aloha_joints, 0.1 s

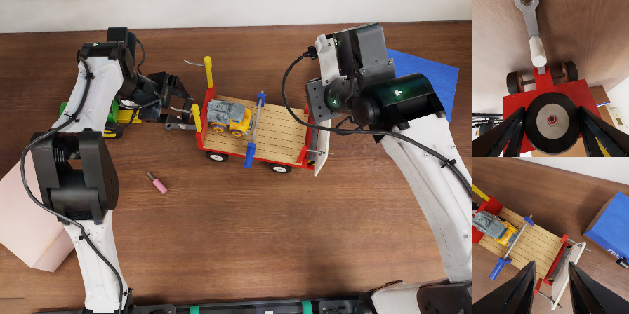R joints 16 89 91 -57 0 0, 385 -141 272, 55 17 -82, 28 -96 -1, 35. L joints -2 131 111 -68 40 -73, 446 128 113, 0 -65 -76, 95 -24 21, 55. Camera 23 28 898, 36 -2 -93, -4 -100 0
[-0.038, 2.284, 1.936, -1.194, 0.705, -1.280, 0.56, 0.286, 1.552, 1.583, -0.989, 0.002, 0.002, 0.35]

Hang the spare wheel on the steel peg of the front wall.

[-0.054, 2.274, 1.912, -1.176, 0.716, -1.299, 0.50, 0.286, 1.552, 1.583, -0.989, 0.002, 0.002, 0.36]
